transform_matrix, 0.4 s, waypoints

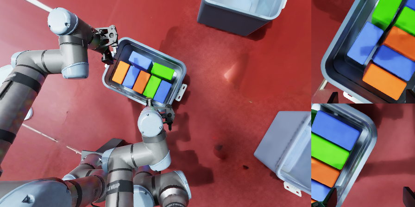R 354 -136 463, 2 10 -99, -99 -17 -3, 88. L 633 73 490, 7 -12 -99, -97 -22 -4, 88. Camera 428 -198 1190, -4 5 -100, 11 -99 -6
right matrix: 0.170 -0.985 0.016 0.354 -0.980 -0.168 0.104 -0.136 -0.100 -0.034 -0.994 0.463; gripper: 0.088
left matrix: 0.215 -0.974 0.073 0.633 -0.967 -0.223 -0.124 0.073 0.137 -0.044 -0.990 0.490; gripper: 0.088

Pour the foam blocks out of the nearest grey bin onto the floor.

right matrix: 0.102 -0.995 0.018 0.355 -0.987 -0.099 0.128 -0.138 -0.125 -0.031 -0.992 0.438
left matrix: 0.187 -0.980 0.066 0.656 -0.973 -0.194 -0.122 0.068 0.132 -0.041 -0.990 0.462
